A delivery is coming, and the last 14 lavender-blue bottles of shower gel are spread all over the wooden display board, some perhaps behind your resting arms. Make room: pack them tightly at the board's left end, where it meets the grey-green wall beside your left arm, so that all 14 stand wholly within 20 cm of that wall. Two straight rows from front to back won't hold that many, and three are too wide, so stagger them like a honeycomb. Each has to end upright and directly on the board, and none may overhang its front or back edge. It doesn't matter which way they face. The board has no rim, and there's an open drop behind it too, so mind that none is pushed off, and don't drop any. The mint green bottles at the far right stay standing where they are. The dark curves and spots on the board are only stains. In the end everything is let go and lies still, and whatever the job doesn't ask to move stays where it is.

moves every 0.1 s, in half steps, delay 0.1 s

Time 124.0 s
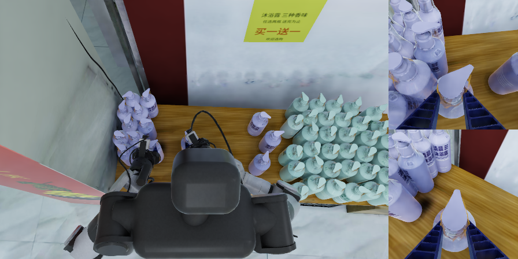C570 R490822355455563563582500558034e578769281 L449822347511563577599500486034e407763240

R470490516 L487490501504496498490
R476492513 L492488504504496498490
R475492515 L492488504
R477490516 L492488504504498501490
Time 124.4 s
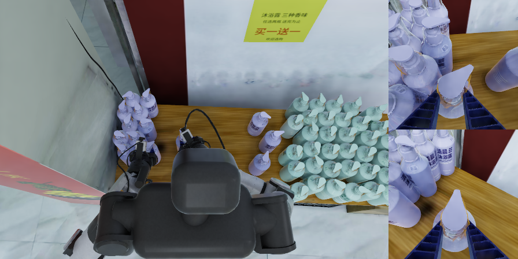C570 R485822357455563563582500558034e573770283 L446823346508564577599500490034e408762238

R481490514 L493488507506498499490
R482490512 L495486507
R480488511 L494488505503498499490
R480486511 L494490505
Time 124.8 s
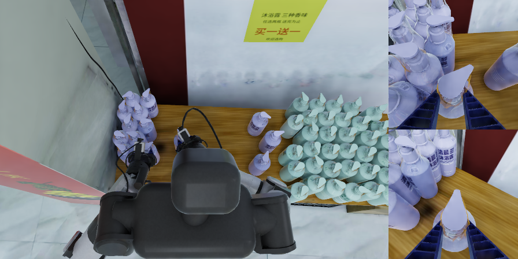C570 R482823359455563563582500558034e570771284 L444823345507563577600500491034e408762236

R480488511 L495488507506498499490
R486488510 L497488508
R490486508 L499488509
R490486508e501496513 L499490509
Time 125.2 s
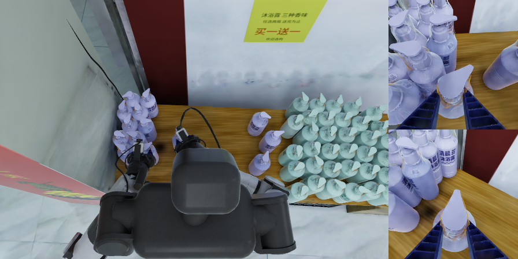C570 R481823359455563563582500558034e568771285 L443823344506563577600500492034e408761235

R490486508e501496513 L502490508
R494486508 L502490508
R495488507 L502488508
R495490507 L500490507
